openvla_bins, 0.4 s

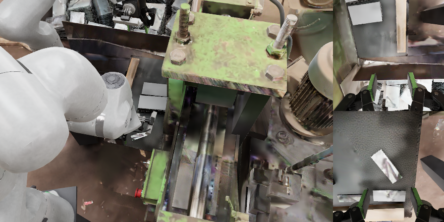R -149 82 1054, 0 48 87, -21 85 -47, 75. L -105 -302 1029, 1 49 87, -98 -15 9, 59. Camera 974, 0 -49 -87

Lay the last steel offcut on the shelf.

128 93 66 128 127 129 255 128 128 128 128 128 128 174
